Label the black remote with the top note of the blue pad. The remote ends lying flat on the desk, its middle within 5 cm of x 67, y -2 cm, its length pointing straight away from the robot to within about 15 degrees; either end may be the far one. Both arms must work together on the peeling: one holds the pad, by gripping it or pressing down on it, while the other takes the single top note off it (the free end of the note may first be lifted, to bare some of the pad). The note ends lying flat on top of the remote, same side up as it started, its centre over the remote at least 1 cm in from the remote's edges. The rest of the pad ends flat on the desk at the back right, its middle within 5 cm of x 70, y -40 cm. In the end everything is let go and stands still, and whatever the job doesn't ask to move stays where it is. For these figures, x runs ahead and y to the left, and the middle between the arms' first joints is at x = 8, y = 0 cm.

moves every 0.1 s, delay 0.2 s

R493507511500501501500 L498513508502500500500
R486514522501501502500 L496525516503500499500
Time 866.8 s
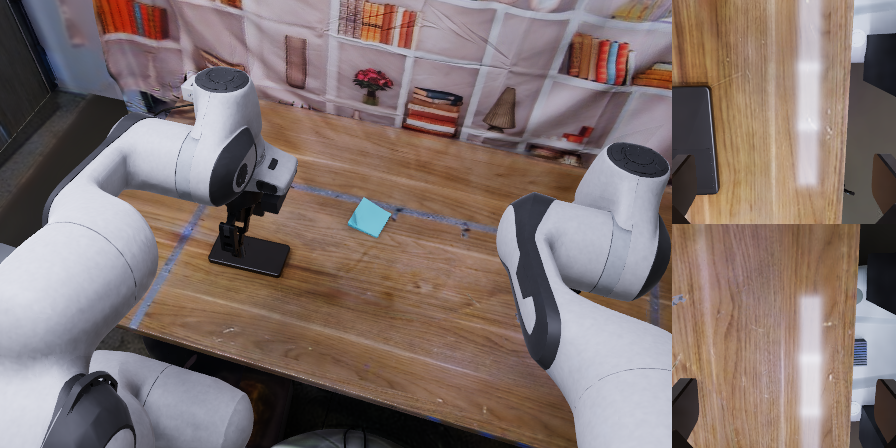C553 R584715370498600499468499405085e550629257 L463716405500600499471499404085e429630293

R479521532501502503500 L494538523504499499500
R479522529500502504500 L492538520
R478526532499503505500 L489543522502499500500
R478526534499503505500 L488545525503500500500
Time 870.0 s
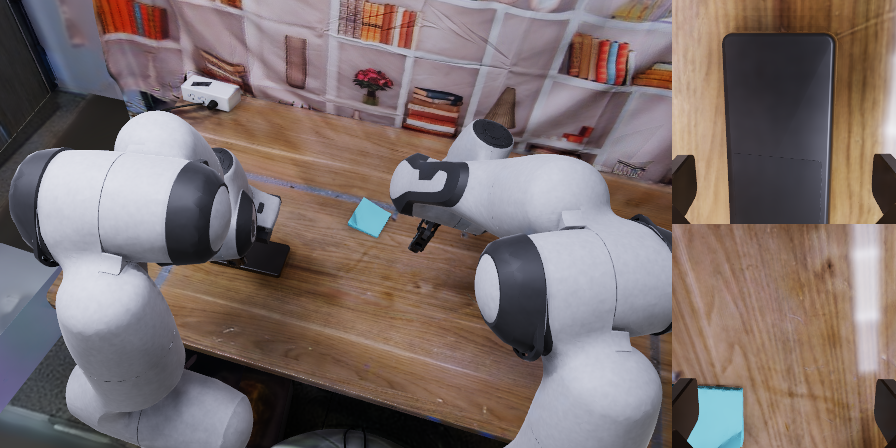C553 R543756437478597513456502410085e561632331 L456767439506597522475523406085e445625350

R476526539501504505500 L500498499
R479523534501504505500
R480523531500504505500
R482521528500503504500
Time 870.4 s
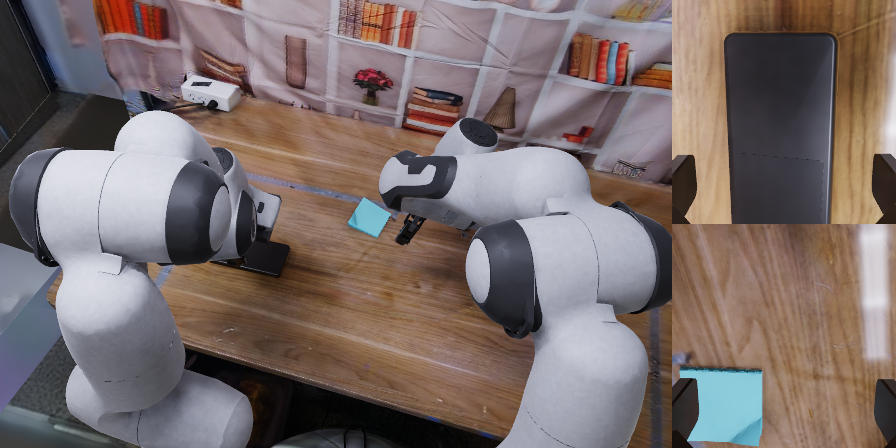C553 R538762446475596514454501411085e561638339 L456767439506597522475523406085e445625350

R484518525500503504500
R486516523501503503500
R487514520501503503500
R489512516500503503500
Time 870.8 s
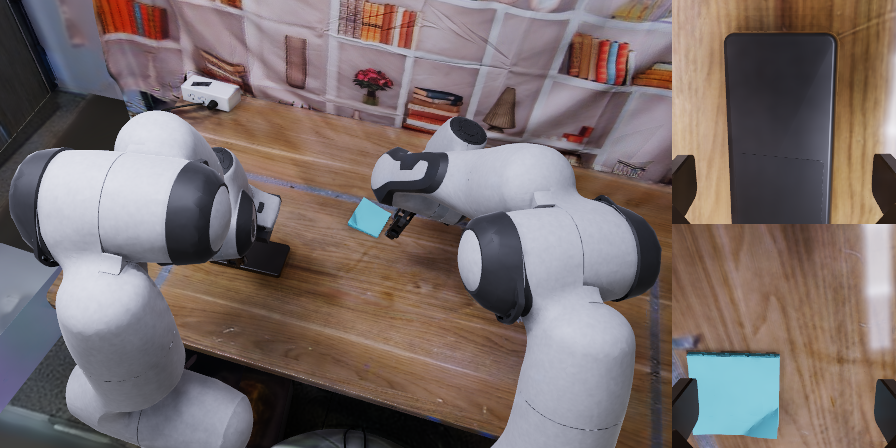C553 R534767452473595515453501412085e560643346 L456767439506597522475523406085e445625350

R490511514500503503500
R491510513500503503500
R491510513500502503500
R490511513500502502500
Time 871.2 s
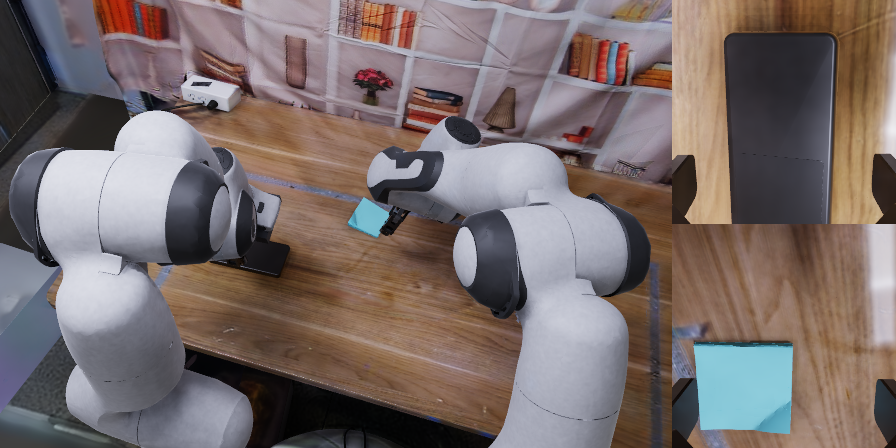C553 R532769456472595516452501412085e560646349 L456767439506597522475523406085e445625350

R491510511500502502500
R493509508500502502500
R495507506
R496506505
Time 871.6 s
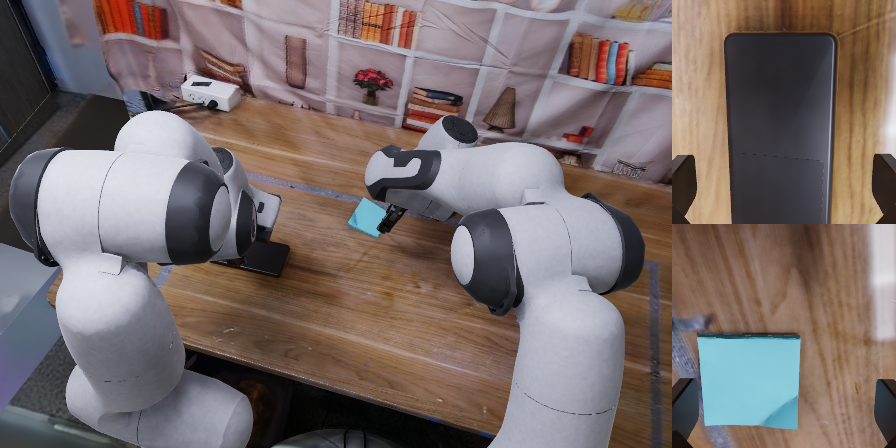C553 R530770458471594516452501412085e560648351 L456767439506597522475523406085e445625350

R496506504
R496506504
R497505504
R497504503 L500500498
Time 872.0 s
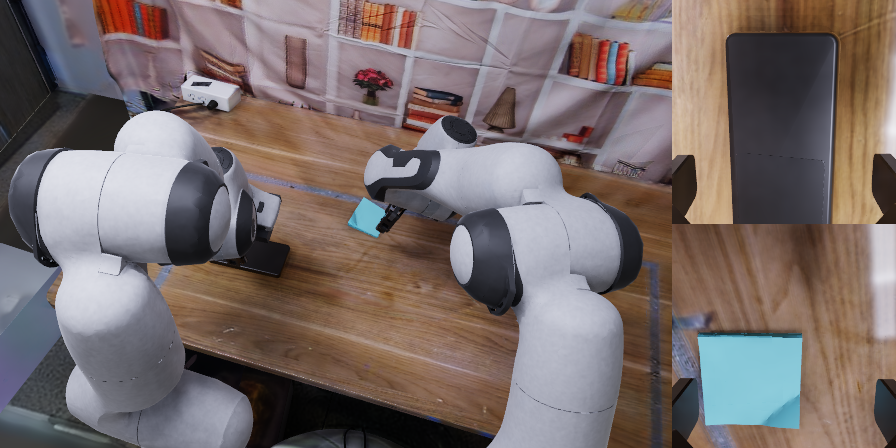C553 R530770459471594517452501412085e560648351 L456767439506597523475523406085e445625350

R498502502 L500500498
hold
hold
hold
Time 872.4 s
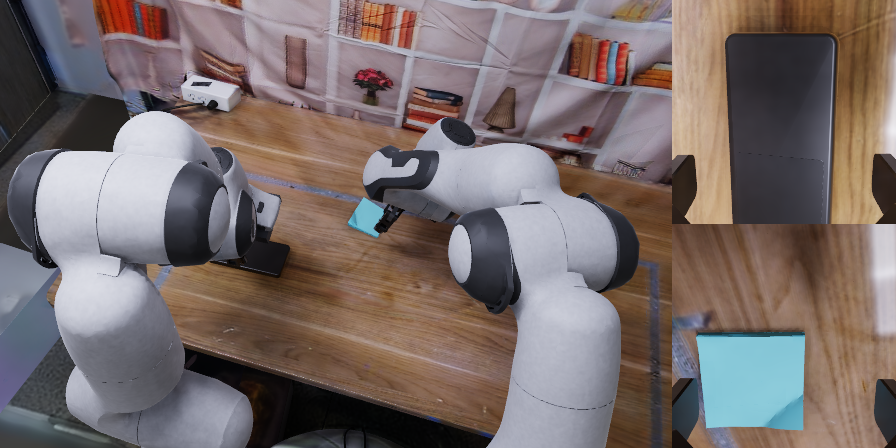C553 R529772459470594517451500413085e560650352 L456767439506597523475523406085e445625349

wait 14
R500510505 L495512505501500500500
R498520512 L491524509
R497530519 L489537512
R496539526 L487549515
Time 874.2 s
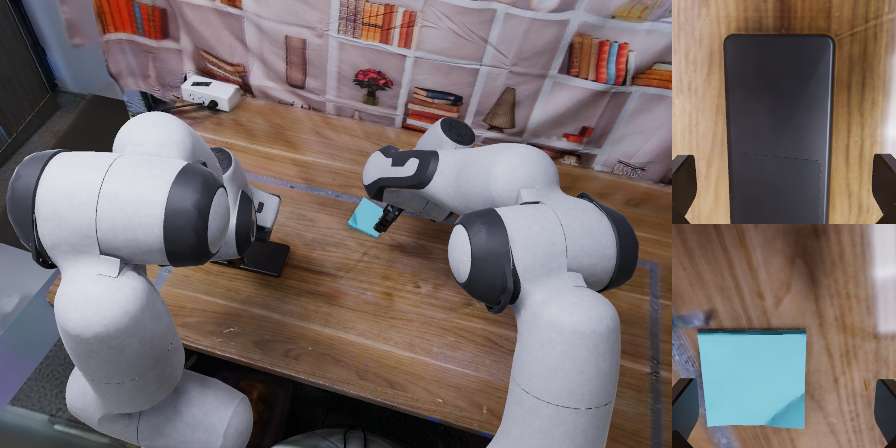C553 R529772460470594517450500413085e560650353 L456767438507597522475523406085e445625350

R496541528 L491557515
R497539526501499499500 L495559515
R499529521 L498548513
R499523517 L500540512
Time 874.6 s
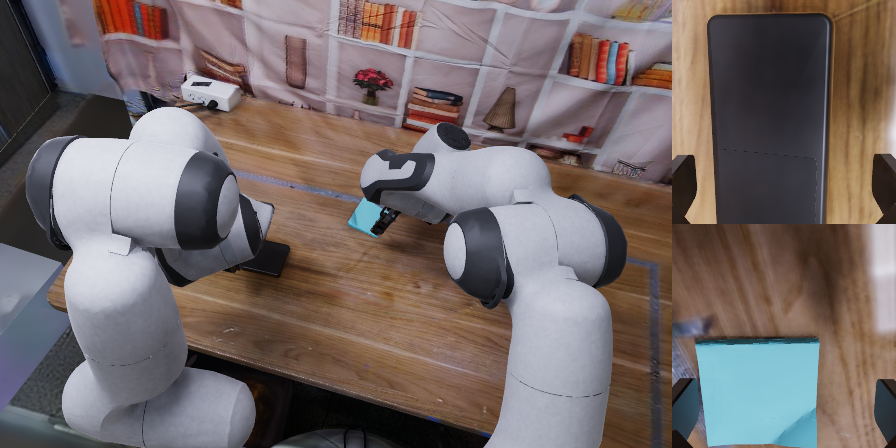C553 R528779463469594516450499413085e559656357 L453775439508597523475525406085e446628358

R500518513501498498500 L500532512
R500517511501498498500 L500524512
R500518510501498498500 L500519511
R501516509501498498500 L500516512
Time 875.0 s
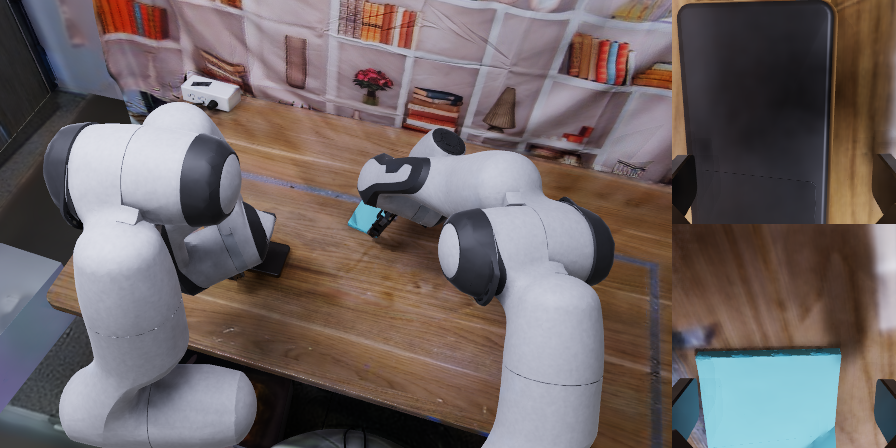C553 R527785466468593516450498414085e559661360 L453783441507597522475523406085e445633368

R502514509501498498500 L501515512
R502512509501498498500 L501515514499500502500
R503510509502498497500 L502516515498500502500
R503509509502498497500 L503517514497500502500
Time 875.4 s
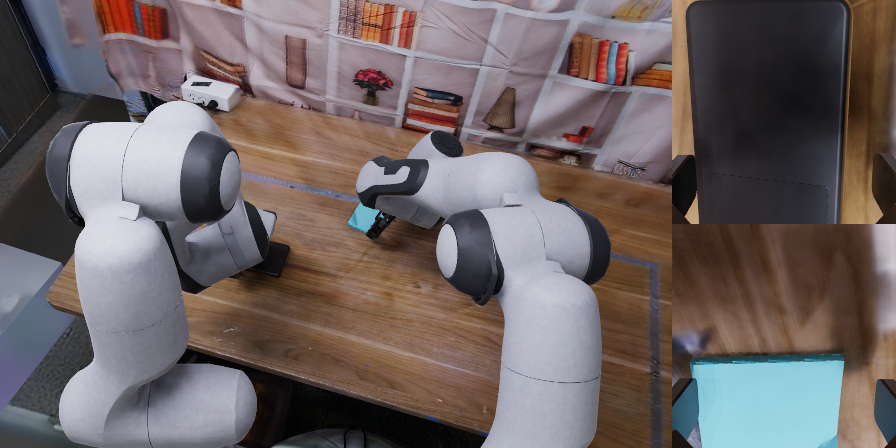C553 R526787466468593516450498414085e559662361 L453784443507597523475524406085e445634370

R503509508501498497500 L504518513494500503500
R503509507501498498500 L503520511490499504500
R502507505 L502521511488499505500
R502504503 L501521512487500506500
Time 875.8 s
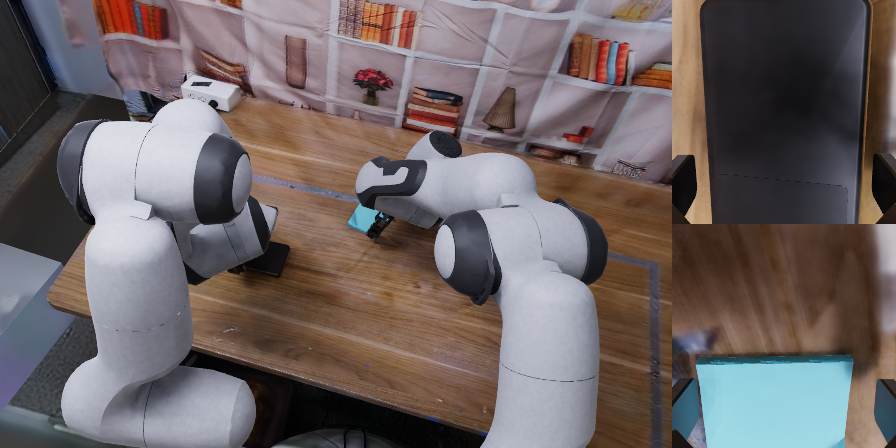C553 R526787467469594517450499413085e558663362 L453785445507598519474520405085e449634370

R502501501 L500520512488500506500
R501498500 L498520512488500506500
R500497499 L497518511492500505500
R500497498 L497517510495500505500
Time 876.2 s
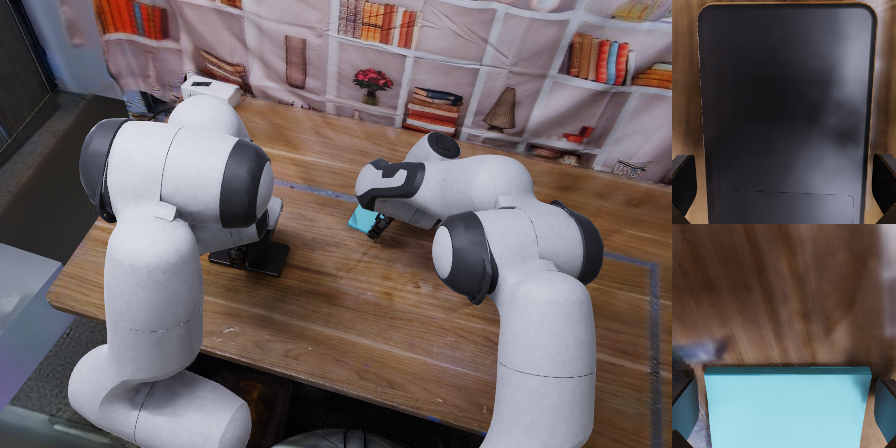C553 R527790468470594517451500413085e558666363 L455786445504600506474506404085e454636371

R500498498 L498516509498500504500
R500498498 L498516507499501504500
R500498498 L499515506499501503500
R500498498 L499514506500501503500
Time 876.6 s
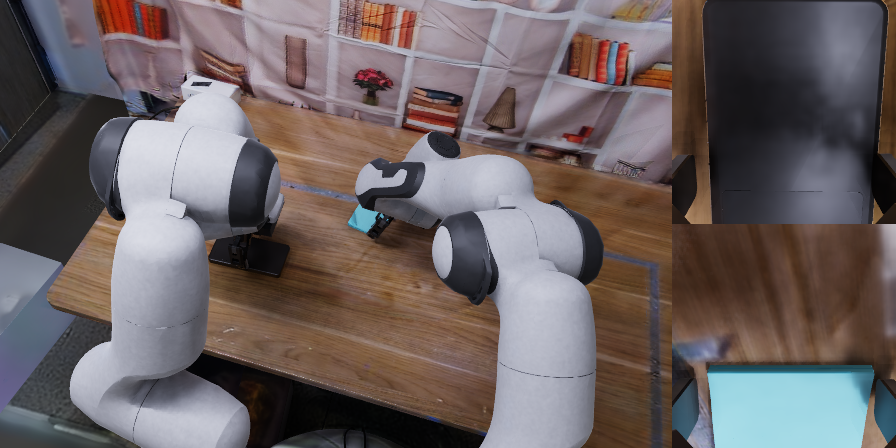C553 R527789469470594517451500413085e558666363 L454787446503600500474501403085e456637372

R500498498 L499514506500500503500
R500498498 L498513505
R500498498 L498512503
R500498498 L498510503
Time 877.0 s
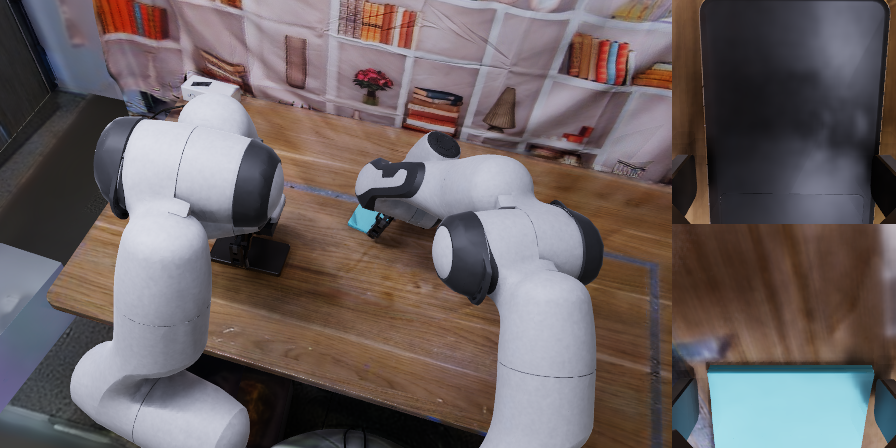C553 R527789469470594517451500413085e558666363 L454787447502600500474501403085e457638373

R500498498 L498506503
R500498497 L499502502
R500499497 L500498501
R500500497 L500496500
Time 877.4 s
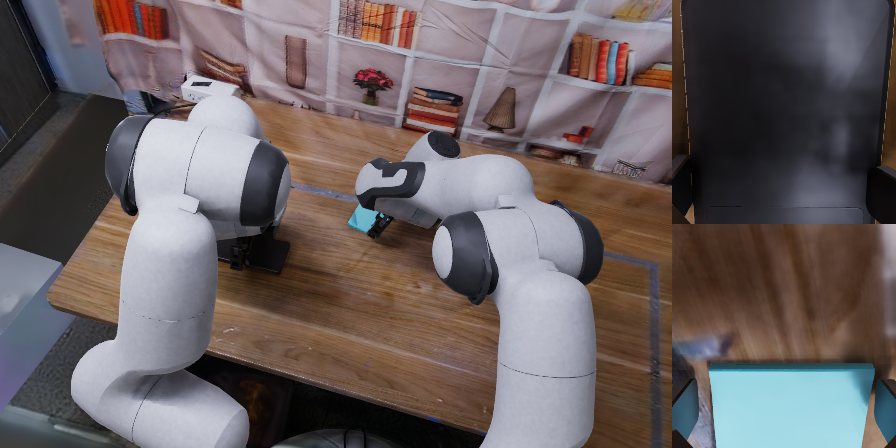C553 R527789469470594517451500413085e558665363 L454791448500600499474499403085e459640375

R500500497 L500496500
R500500497 L500496500
L500496500
L500496500
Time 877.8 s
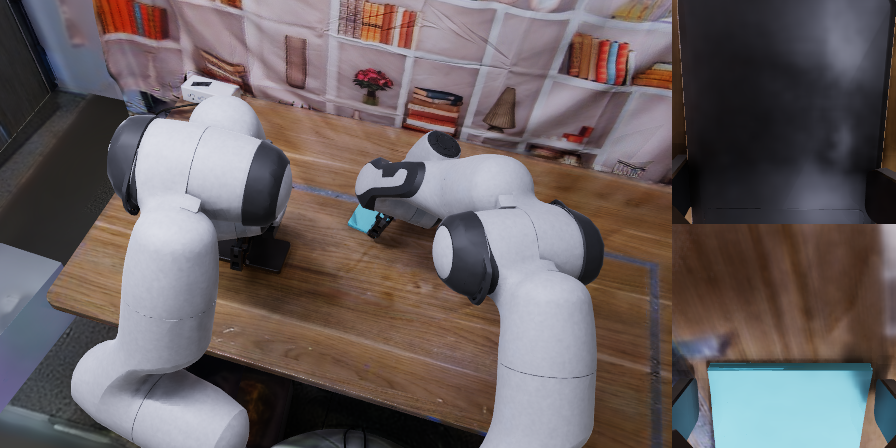C553 R527789468470594517451500413085e558665363 L454791448499600500474500403085e459640376

L500497499
L500497498
L501497498
L501497498
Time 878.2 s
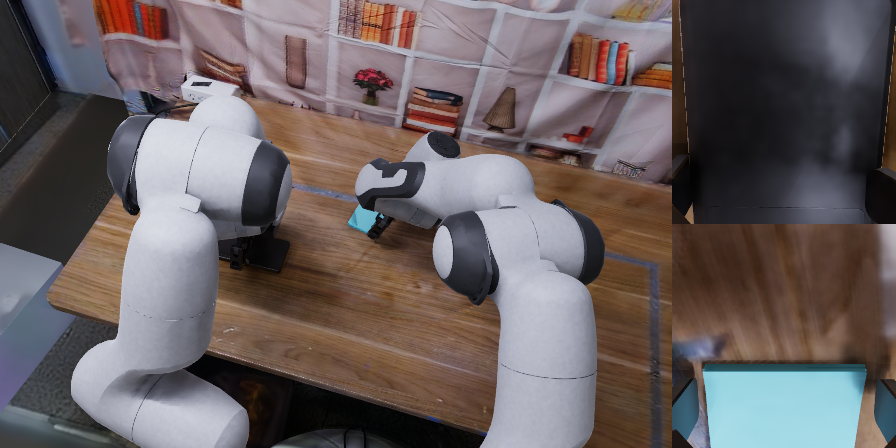C553 R527789468470594517451500413085e558665363 L454791449499600500474500403085e459640375

L501497498
L501497498
L501497498
L501485498
L501474498
L501463495
L502457490500501499500
L504455479506501497500
L506455471512501495500
L507456463516501494500
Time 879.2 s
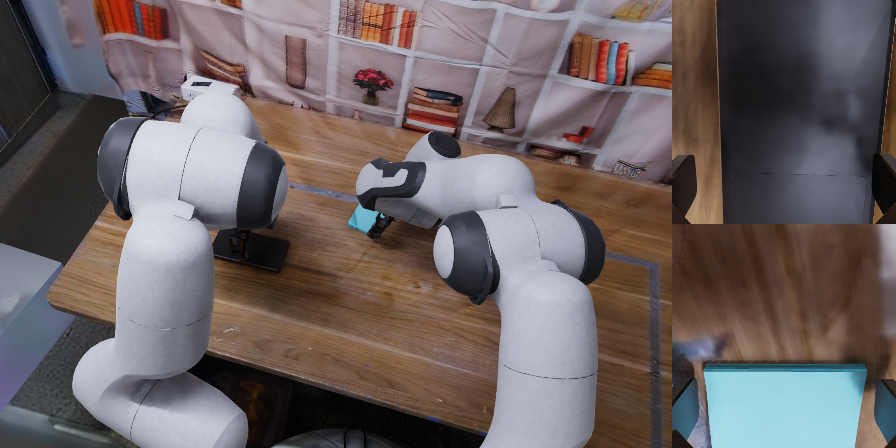C553 R527789468470594517451500413085e558665363 L453783451499600503475503403085e457636370

L507457457518502494500
L506468464513502495500
L505478473507502496500
L504488483503502497500
